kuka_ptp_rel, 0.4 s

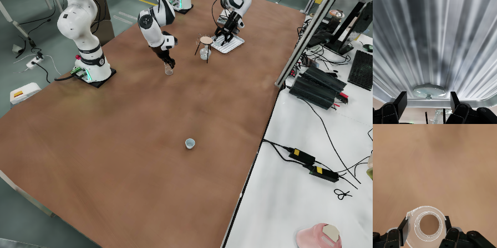R joints 22 6 19 -154 94 169 -126, 332 -267 61, 11 41 -91, 96 -28 0, 53. L joints -2 39 -20 -118 -57 139 -41, 477 194 17, -21 -69 -69, 96 -28 -1, 68. Camera 858 -1137 869, -22 53 -82, 88 47 7

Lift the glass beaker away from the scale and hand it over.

R: PTP_REL {A1 -0.99, A2 -5.09, A3 1.09, A4 -3.03, A5 -7.78, A6 -1.46, A7 8.71}
R: GRIP(13.4)
L: PTP_REL {A1 0.86, A2 -4.46, A3 1.50, A4 -1.74, A5 1.16, A6 -3.43, A7 -1.33}
L: GRIP(67.9)
